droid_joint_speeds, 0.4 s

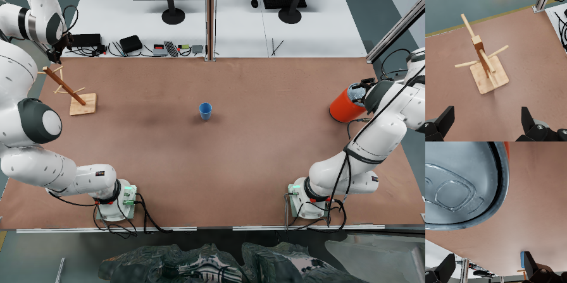R joints -10 24 -40 -104 50 87 41, 485 -775 251, 17 70 -70, -97 26 2, 89. L joints 7 -1 0 -104 24 112 -72, 582 708 431, 11 41 -91, 95 -30 -2, 88. Camera -166 13 1167, 38 -1 -93, -1 -100 1

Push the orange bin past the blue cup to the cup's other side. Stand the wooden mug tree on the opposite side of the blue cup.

[-0.23, 0.17, 0.00, 0.23, 0.08, -0.10, 0.02, 0.00, 0.01, 0.12, 0.02, 0.09, 0.10, -0.05, -0.25, 0.01]
